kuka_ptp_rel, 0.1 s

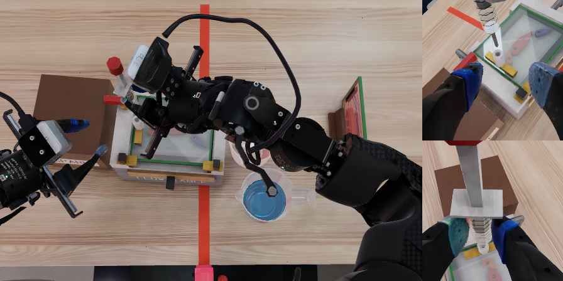R joints 46 25 -62 101 51 4 -43, 309 101 263, 34 78 -52, 91 -41 0, 18. L joints -11 -93 52 118 -49 -10 -16, 250 151 247, 58 -67 -46, -80 -58 -16, 37. Camera 44 -13 896, 29 0 -96, -1 -100 0

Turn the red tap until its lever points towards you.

R: PTP_REL {A1 -0.28, A2 -0.30, A3 -0.31, A4 -0.22, A5 -0.43, A6 -0.12, A7 0.18}
R: GRIP(4.8)
L: GRIP(38.3)
